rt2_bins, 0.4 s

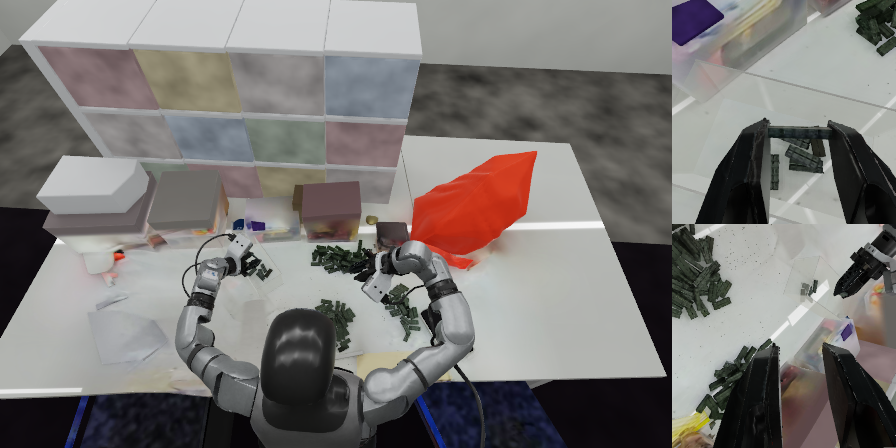R 289 -73 257, 4 71 -70, 28 67 69, 23. L 398 224 96, 63 -44 -64, -56 -83 2, 32. Camera -110 -48 1073, 55 3 -83, 7 -100 1

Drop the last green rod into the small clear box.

0 128 128 128 128 128 128 178 128 127 121 128 128 128 255
